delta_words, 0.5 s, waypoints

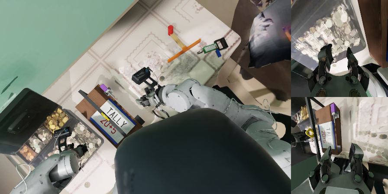R -13 838 131, -59 80 9, 66 41 62, 56. L -306 968 -84, -7 98 20, 95 0 32, 42. Camera 1054, 0 99 16, 100 0 0

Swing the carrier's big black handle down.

R left 99 down 23 near 109 tipnear 19 ccw 11 tipleft 3 close 1 L right 0 close 1
